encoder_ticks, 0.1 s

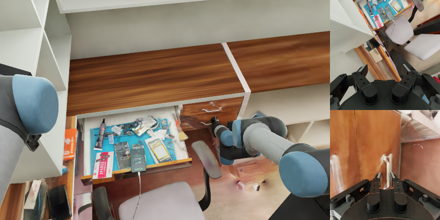R joints -195 40 32 -216 -88 89, 720 -450 64, 79 -18 -59, -57 13 -81, 23. L joints -205 -117 116 -89 -89 18, 328 400 915, 1 1 -100, -69 -73 -1, 85. Camera -119 229 1431, 59 -25 -77, -39 -92 0
-173,2503,2410,-407,1044,3058,23,-285,712,3369,1034,1032,2258,85

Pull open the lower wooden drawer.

-172,2518,2384,-392,1044,3059,23,-285,712,3369,1034,1032,2258,85
